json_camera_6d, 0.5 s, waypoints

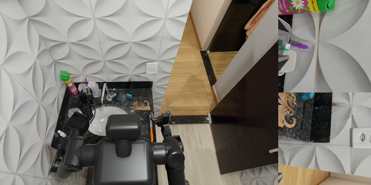R 145 135 1227, -18 -67 72, 98 -16 10, 107. L -388 -18 1229, -24 -75 62, 97 -19 14, 37. Camera 1223, 2 -52 -86
{"right": {"position": [0.145, 0.135, 1.227], "rotation": [-0.049, -0.726, -0.686, 0.983, -0.158, 0.097], "gripper": 0.107}, "left": {"position": [-0.388, -0.018, 1.229], "rotation": [-0.011, -0.634, -0.773, 0.972, -0.189, 0.141], "gripper": 0.037}}

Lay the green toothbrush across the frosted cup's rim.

{"right": {"position": [0.145, 0.135, 1.227], "rotation": [-0.049, -0.726, -0.686, 0.983, -0.158, 0.097], "gripper": 0.107}, "left": {"position": [-0.405, -0.039, 1.240], "rotation": [-0.011, -0.627, -0.779, 0.972, -0.189, 0.138], "gripper": 0.036}}
